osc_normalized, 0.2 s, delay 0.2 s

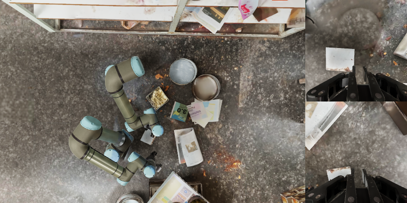R 287 -314 129, 4 8 -100, -57 -82 -9, 23. L 314 -110 93, -4 -8 -100, 38 92 -9, 22. Camera 243 150 1995, 3 -3 -100, 100 2 3

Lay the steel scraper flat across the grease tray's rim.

[0.006, 0.081, -0.177, -0.002, -0.005, 0.027, 0.50, -0.037, -0.068, -0.080, 0.000, -0.002, 0.004, 0.49]
